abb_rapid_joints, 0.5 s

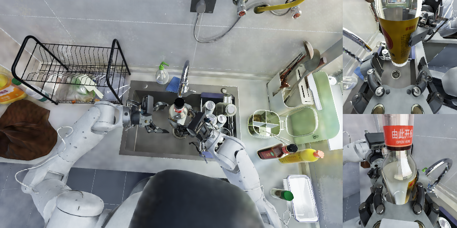R joints -57 -64 53 -119 -41 -17 28, 392 85 320, 35 93 6, 94 -35 0, 69. L joints 78 -38 -83 -120 23 -42 -31, 374 109 266, 31 -93 -22, -95 -31 -1, 97. Camera 185 38 931, 31 9 -95, 28 -96 0
T_ROB_R: MoveAbsJ [-57.5,-63.8,53.4,-119.1,-41.5,-16.8,28.0], vmax, fine, tool0;
T_ROB_R: g_MoveTo 69.0;
T_ROB_L: MoveAbsJ [78.4,-38.3,-83.0,-119.9,22.7,-42.3,-31.0], vmax, fine, tool0;
T_ROB_L: g_MoveTo 97.3;

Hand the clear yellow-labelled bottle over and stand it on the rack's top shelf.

T_ROB_R: MoveAbsJ [-56.0,-65.4,52.7,-118.2,-41.6,-15.9,29.1], vmax, fine, tool0;
T_ROB_R: g_MoveTo 27.8;
T_ROB_L: MoveAbsJ [76.6,-38.0,-79.9,-118.8,24.6,-41.0,-28.6], vmax, fine, tool0;
T_ROB_L: g_MoveTo 97.7;
